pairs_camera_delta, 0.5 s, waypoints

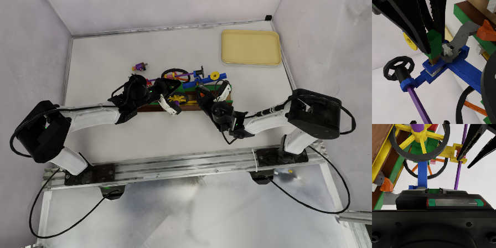R 52 -132 829, -47 -74 49, -39 -32 -86, 18. L -35 -153 807, 81 -40 43, -34 28 90, 20. Camera 885, -2 -36 -93

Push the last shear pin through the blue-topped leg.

R: position x=-1 y=-5 z=+2 rotation rx=+0.1 ry=+0.2 rz=-0.2 grip=-14 | L: position x=+0 y=+0 z=+0 grip=-1
